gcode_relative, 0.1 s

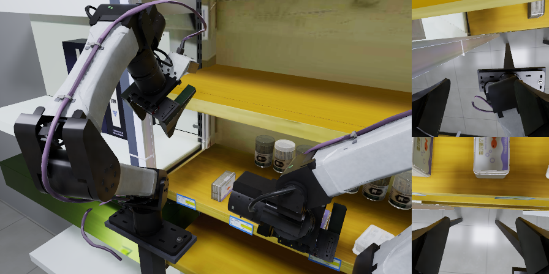R 112 -74 51, 80 6 -60, 5 -100 -3, 87. L 90 266 236, 56 11 -82, -12 -97 -21, 87. Camera -388 -174 499, 76 49 -43, 54 -84 0

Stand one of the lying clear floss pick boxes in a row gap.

T1 G91 G1 X10.3 Y-3.2 Z-4.8 A-0.5 B-0.3 C-1.5 S87.0
T2 G91 G1 X2.8 Y-9.3 Z4.7 A-1.8 B-1.0 C-1.7 S87.0
